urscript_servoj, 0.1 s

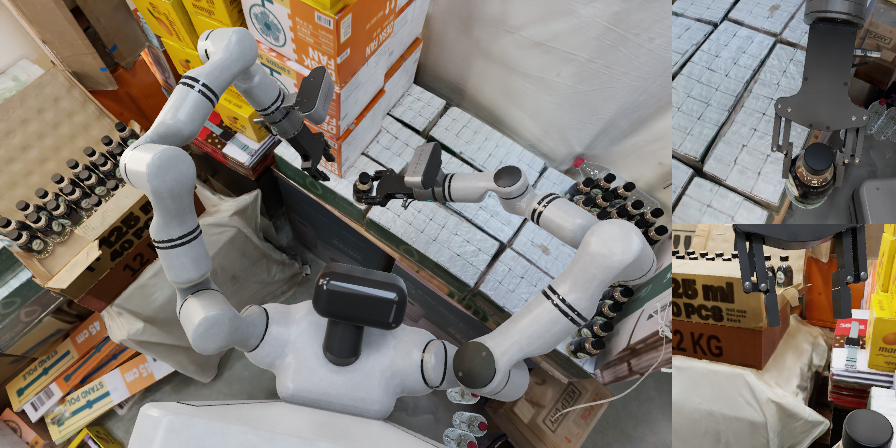R joints 91 42 -178 -96 -167 34 269, 362 9 236, 16 80 -58, 98 -20 0, 46. L joints 63 44 15 51 6 92 -106, 353 101 318, -2 -47 -88, -100 4 0, 44. Camera -85 -4 1073, 38 7 -92, 19 -98 0
servoj([1.5931, 0.7313, -3.0990, -1.6721, -2.9146, 0.5853, 4.6920]) # right
rq_move(74) # right
servoj([1.0919, 0.7670, 0.2583, 0.8878, 0.1067, 1.6053, -1.8432]) # left
rq_move(79) # left

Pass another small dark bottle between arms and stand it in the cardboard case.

servoj([1.6413, 0.7813, -3.0935, -1.6228, -2.9314, 0.6314, 4.7149]) # right
rq_move(252) # right
servoj([1.0973, 0.8115, 0.2396, 0.8817, 0.0964, 1.5912, -1.8161]) # left
rq_move(76) # left
